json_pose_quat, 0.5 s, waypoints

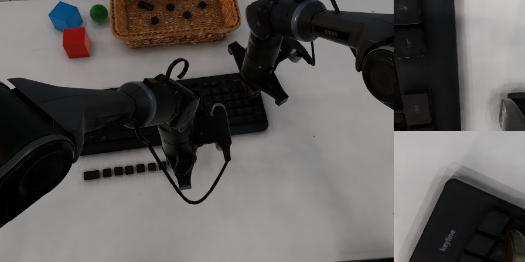R 402 -137 34, -3 -1 -100, -89 -46 3, 3. L 270 26 23, -1 -3 -100, -100 -5 1, 13. Camera 7 26 684, 44 -5 -90, -11 -99 0
{"right": {"position": [0.402, -0.137, 0.034], "rotation": [0.012, 0.856, -0.517, -0.009], "gripper": 0.003}, "left": {"position": [0.270, 0.026, 0.023], "rotation": [0.015, 0.724, -0.689, 0.007], "gripper": 0.013}}

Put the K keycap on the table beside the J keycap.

{"right": {"position": [0.404, -0.137, 0.005], "rotation": [0.010, 0.855, -0.518, -0.006]}, "left": {"position": [0.269, 0.026, 0.020], "rotation": [0.013, 0.723, -0.690, 0.007], "gripper": 0.000}}
